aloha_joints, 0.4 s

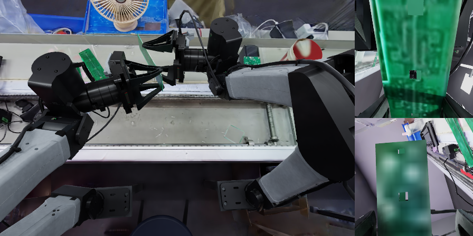R joints 19 107 49 49 -63 101, 354 52 290, 13 99 -7, -34 -2 -94, 74. L joints -10 71 26 34 61 -97, 272 34 327, 31 -95 -10, 32 1 95, 46. Camera 65 10 684, 30 -5 -95, -5 -100 3
[-0.178, 1.245, 0.454, 0.586, 1.070, -1.697, 0.47, 0.332, 1.875, 0.857, 0.855, -1.100, 1.768, 0.76]

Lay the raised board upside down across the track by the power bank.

[-0.178, 1.245, 0.454, 0.586, 1.070, -1.697, 0.36, 0.361, 1.900, 0.913, 0.866, -1.067, 1.776, 0.76]
